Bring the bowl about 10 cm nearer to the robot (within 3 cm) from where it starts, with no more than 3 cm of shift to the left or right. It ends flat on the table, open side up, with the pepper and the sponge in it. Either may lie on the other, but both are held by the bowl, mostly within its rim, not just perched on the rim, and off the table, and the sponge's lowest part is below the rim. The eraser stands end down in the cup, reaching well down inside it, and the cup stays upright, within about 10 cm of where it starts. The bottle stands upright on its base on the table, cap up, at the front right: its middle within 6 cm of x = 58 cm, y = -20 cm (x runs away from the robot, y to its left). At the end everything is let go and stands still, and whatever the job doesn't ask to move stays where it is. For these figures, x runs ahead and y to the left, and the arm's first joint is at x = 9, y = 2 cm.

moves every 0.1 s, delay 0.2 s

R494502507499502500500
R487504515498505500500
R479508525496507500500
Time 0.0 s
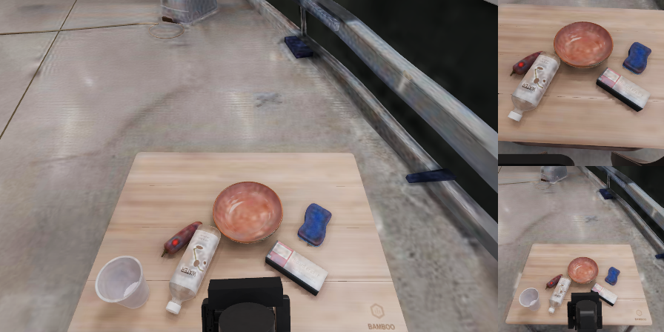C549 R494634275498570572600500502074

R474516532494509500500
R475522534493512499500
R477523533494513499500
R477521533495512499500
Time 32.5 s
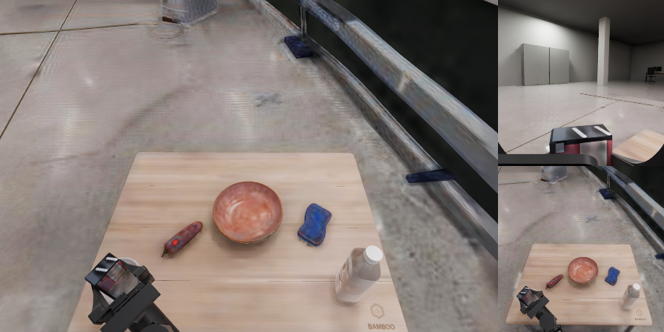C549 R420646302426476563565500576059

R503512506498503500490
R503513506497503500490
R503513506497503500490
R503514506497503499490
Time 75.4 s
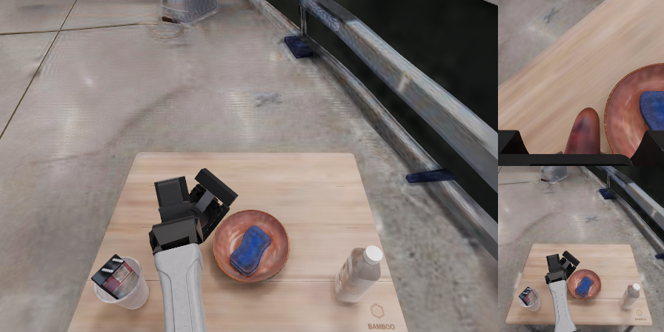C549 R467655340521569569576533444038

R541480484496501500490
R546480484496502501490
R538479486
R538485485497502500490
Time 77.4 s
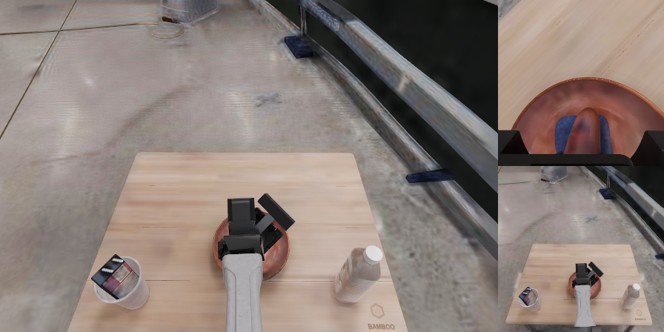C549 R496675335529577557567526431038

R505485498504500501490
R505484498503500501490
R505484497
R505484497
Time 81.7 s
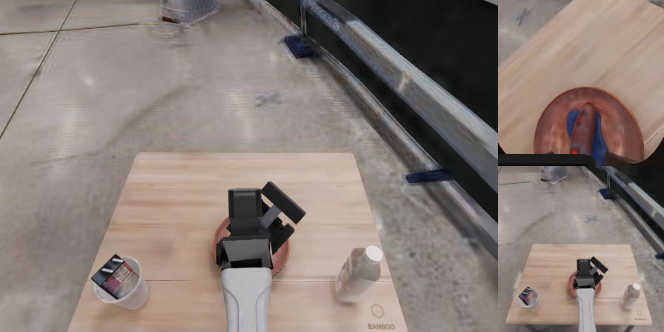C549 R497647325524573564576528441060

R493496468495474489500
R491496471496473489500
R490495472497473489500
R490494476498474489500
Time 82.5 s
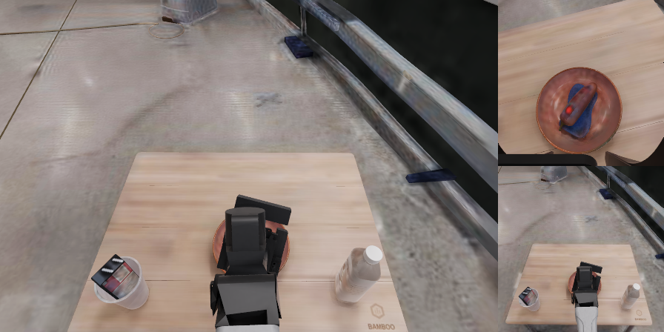C549 R494640307508573568597509479063

R493502491498488495500
R493502491498489496504
R493503491498489496500
R494503489498489496500
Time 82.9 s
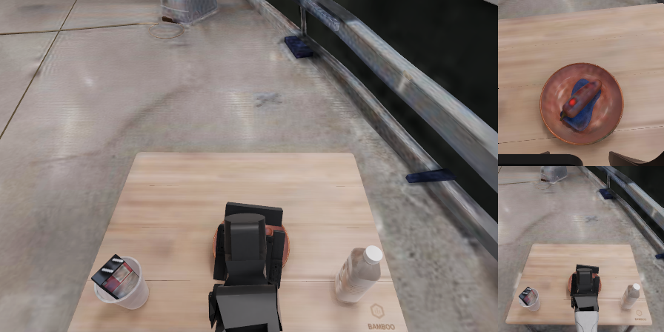C549 R494639304503573568599504491069

R494504491498492497500
R494504492498493497500
R494504494498493498500
R495506494498495498500
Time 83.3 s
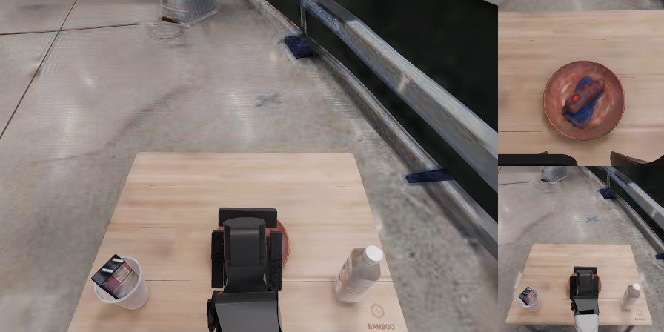C549 R493639302500573568600501498072

R495506496498496499500
R496506497498497499500
R496505498
R496505498
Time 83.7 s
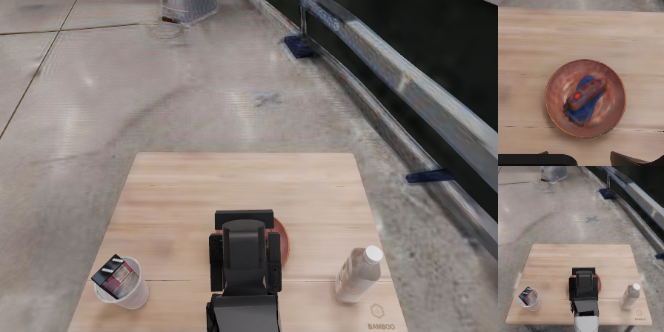C549 R493639301499574568600500502072

R496505498
R496505498
R496505498
R496505498
R498504499
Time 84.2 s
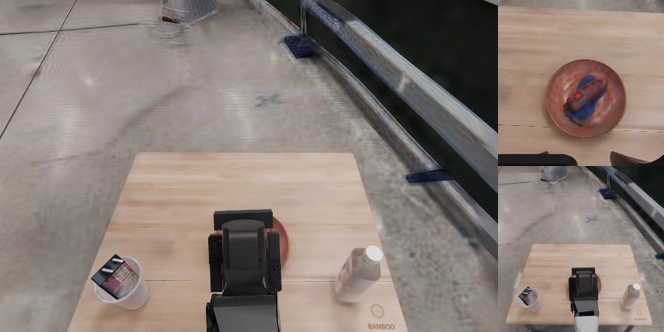C549 R492639301499574568600499503072

R499503500
hold
hold
hold
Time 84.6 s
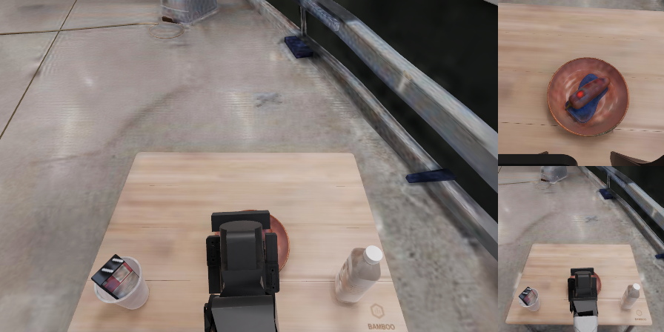C549 R492640300498574567600499503072

hold
hold
hold
hold
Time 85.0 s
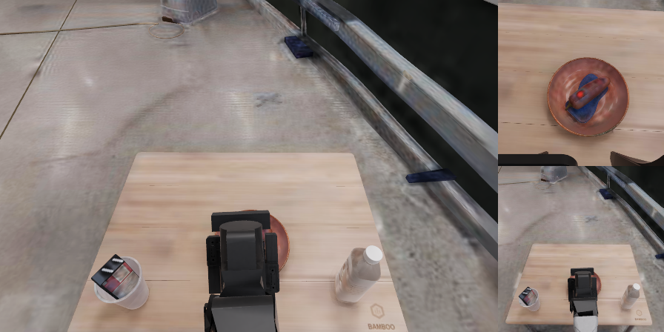C549 R492640300498574567600499503072

hold
hold
hold
hold
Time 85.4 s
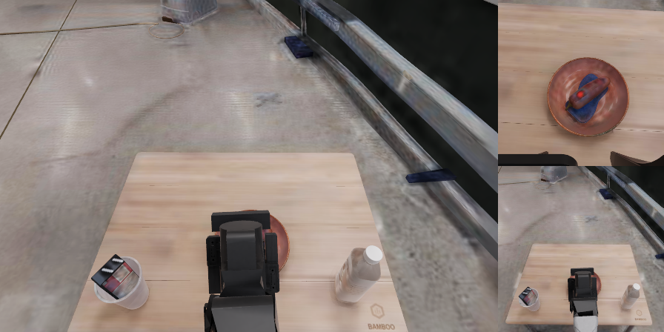C549 R492640300498574567600499503072

hold
hold
hold
hold
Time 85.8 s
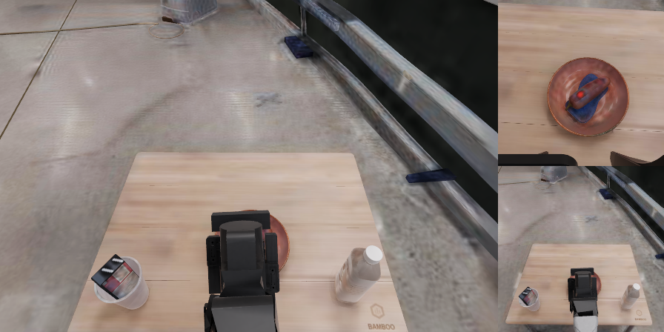C549 R492640300498574567600499503072

done
